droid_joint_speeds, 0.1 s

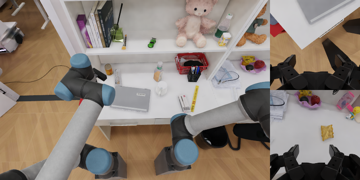R joints -278 -54 103 -171 -41 -74, 222 -942 139, 70 -45 -56, -31 -89 33, 68. L joints -203 -117 117 -88 -89 18, 321 237 301, -3 3 -100, -66 -75 0, 85. Camera -105 31 993, 55 -3 -84, -9 -100 -2

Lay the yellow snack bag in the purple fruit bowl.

[0.21, 0.61, -0.84, -0.09, -0.05, 0.21, 0.10, 0.00, 0.00, 0.00, 0.00, 0.00, 0.00, 0.00]
